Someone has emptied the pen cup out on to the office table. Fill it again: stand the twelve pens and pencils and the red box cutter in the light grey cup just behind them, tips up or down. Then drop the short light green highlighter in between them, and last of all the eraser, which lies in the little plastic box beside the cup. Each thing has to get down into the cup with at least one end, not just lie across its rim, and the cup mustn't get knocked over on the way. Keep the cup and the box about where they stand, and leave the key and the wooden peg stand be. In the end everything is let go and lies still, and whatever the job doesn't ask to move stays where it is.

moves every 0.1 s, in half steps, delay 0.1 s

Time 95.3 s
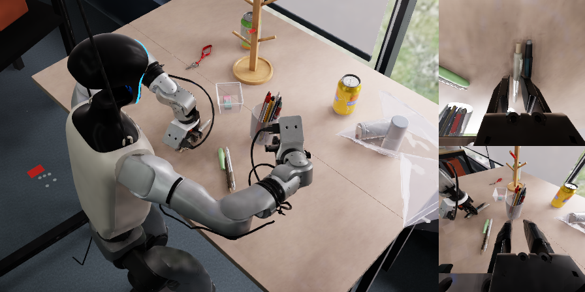C550 R538726441487540591599498515019e510699370 L484765472508599512417499555017e443704489

R457514517495462471500 L500500500500502500491
R457514517496462469500 L501488498500500500489
R458514518496462469500 L501474498500500500491
R458514518495462471500 L500456500494494498492
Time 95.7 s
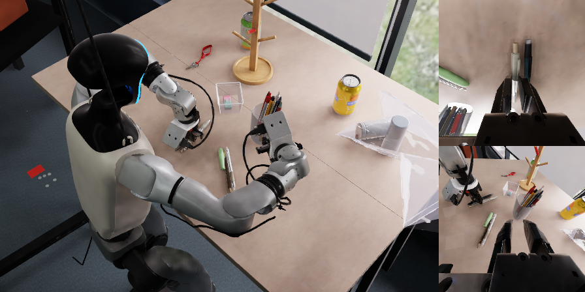C550 R531728444475546586592482536019e511700372 L484764473507599513417499556010e443703489

R458514518495462471500 L502446501487488497492
R458514515495462471500 L502442501478478496492
R458516515495462471500 L506442499472470494492
R458514515495462471500 L510440500469466491492
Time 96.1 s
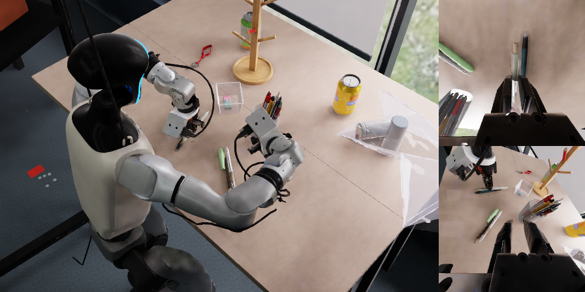C550 R524731448465553577577469556019e512701375 L483757474508599506412504547010e440699490

R458516515496462472500 L514440501467466490492
R458516515496462472500 L518440503466466489492
R458516515496462469500 L521438506466464489492
R459514517496462469500 L524438508466464489492
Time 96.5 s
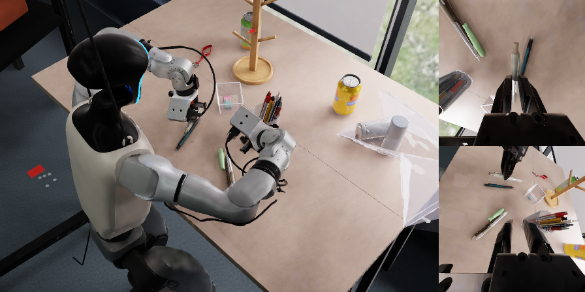C550 R517733451459561568557459571019e514702379 L484748476513599490405515526010e434696491

R459516514495462471500 L525438510466464489492
R458516515495462471500 L526440512466464489492
R461518515495462471500 L526440512466464489492
R461518515495462471500 L527440514467462490492
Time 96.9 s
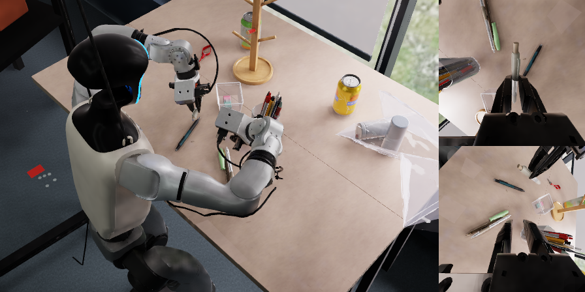C550 R510736454456570556532453583019e515702384 L487740478522595475403523502010e432695491

R462518513495462471500 L529438515467462490492
R462516513495462471500 L531438516466462489492
R461516515495462471500 L531440519467462487492
R461518515495462471500 L532440517467462487492
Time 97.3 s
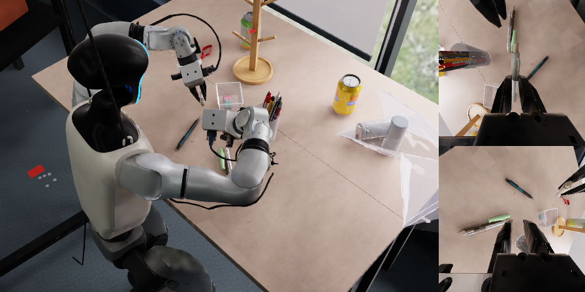C550 R503739457458579544504453588019e515701390 L491733481532588465406525476010e431694491

R462518513496462469500 L534440518467462487492
R463518515496462469500 L534438518467462487492
R463516515496462469500e493506545 L534440518465464486492
R463518515495462471500e490506545 L537440518465464486492
